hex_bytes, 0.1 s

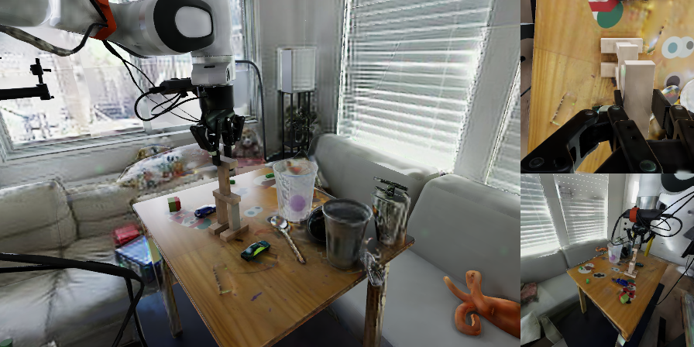R -95 220 622, 0 100 0, 68 0 73, 33. Camera 416, -1 39 92, 100 4 0

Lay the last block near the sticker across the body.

8048027FF800800800899
